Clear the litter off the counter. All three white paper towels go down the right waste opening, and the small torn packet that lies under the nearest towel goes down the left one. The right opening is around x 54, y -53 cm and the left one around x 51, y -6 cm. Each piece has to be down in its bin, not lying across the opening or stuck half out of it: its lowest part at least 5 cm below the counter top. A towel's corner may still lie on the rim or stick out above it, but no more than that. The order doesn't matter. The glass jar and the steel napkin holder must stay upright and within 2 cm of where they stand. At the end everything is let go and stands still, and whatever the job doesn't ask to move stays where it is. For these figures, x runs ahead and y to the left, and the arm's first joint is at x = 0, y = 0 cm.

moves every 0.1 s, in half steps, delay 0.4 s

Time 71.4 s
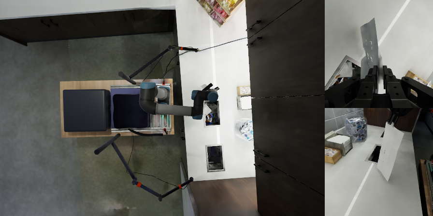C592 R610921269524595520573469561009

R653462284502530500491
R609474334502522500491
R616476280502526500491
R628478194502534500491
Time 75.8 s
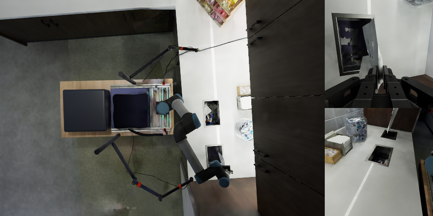C592 R638920099534594502594466505009

R511722478
R503750492
R495760509
R494708513
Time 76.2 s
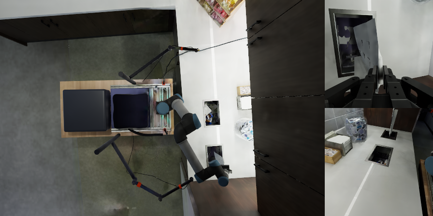C592 R640935096534594502594466505009

R487712524
R482692532
R482660532
R485616526
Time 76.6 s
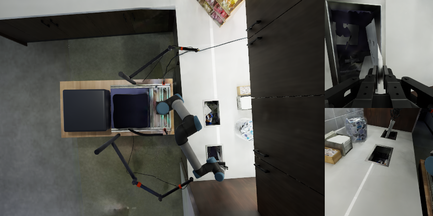C592 R640965095534594502594466505009

R490574517
R493542511
R497524506
R497514504
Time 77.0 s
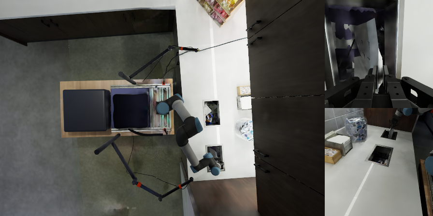C592 R639985098534594502594466505009

R498510502
R498506502
R498504502
hold
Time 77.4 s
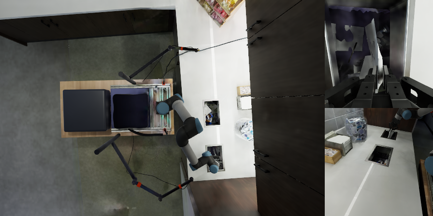C592 R638990099534594502594466505009

hold
hold
hold
hold
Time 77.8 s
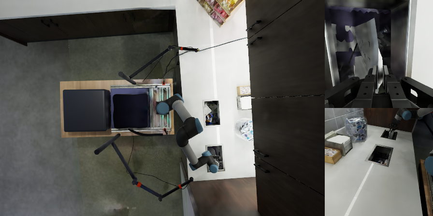C592 R638991099534594502594466505009

hold
R502494498500500500540
R502492498500500500540
R500484500500500500540
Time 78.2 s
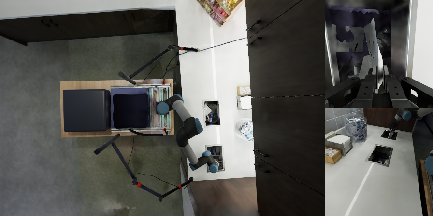C592 R638991099534594502594466505009

R498478500500500500540
R484454520500500500540
R471430540500500500540
R455400558500500498539
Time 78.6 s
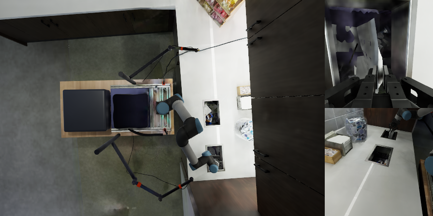C592 R638991099534594502594466505018

R444378571500500498536
R439368576498500498529
R439364576498500500516
R453396558
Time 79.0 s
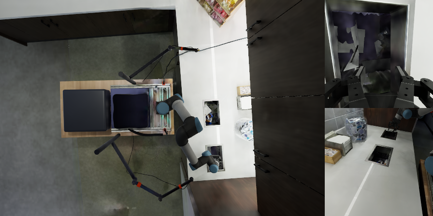C592 R636986102534594503594466505056

R466428538
R479456523
R487476510
R492484503
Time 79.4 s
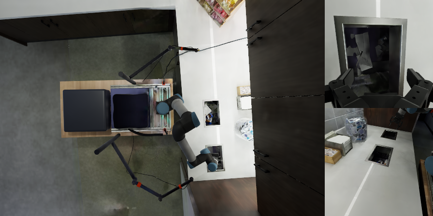C592 R629971111534594503594466506085

R496490500
R498496498
hold
hold
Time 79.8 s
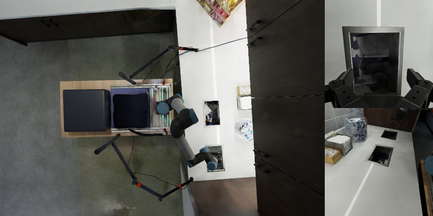C592 R627966114533594502594466506085

R502504498
R502504498
hold
hold
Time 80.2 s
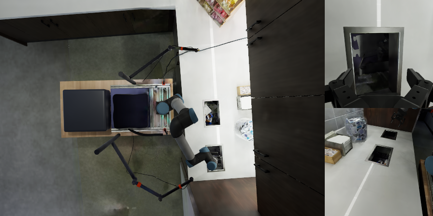C592 R626965114534594502594466506085

hold
hold
hold
hold
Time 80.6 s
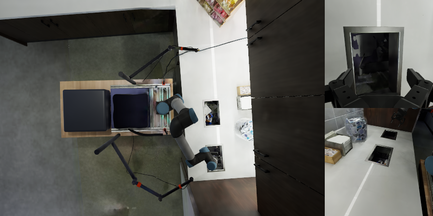C592 R626965114534594502594466506085

hold
hold
hold
hold
hold
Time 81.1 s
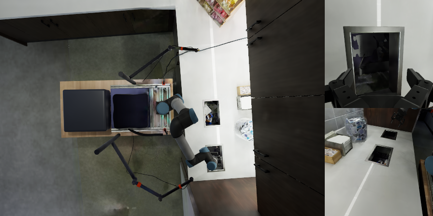C592 R626966114534594502594466506085

hold
hold
hold
hold
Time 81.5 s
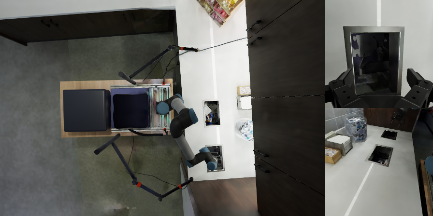C592 R626966114534594502594466506085

hold
hold
hold
hold
